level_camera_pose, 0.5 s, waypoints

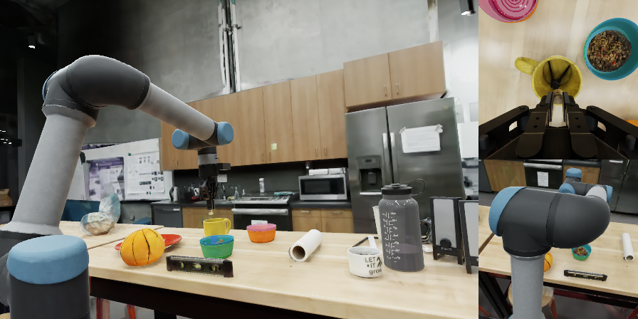R -120 112 1082, 0 100 0, -29 -1 -96, 12. Camera 274, 0 -5 100, 100 8 0
R470528520500600500471499404012

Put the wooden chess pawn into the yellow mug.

R473549520500600500471500404000
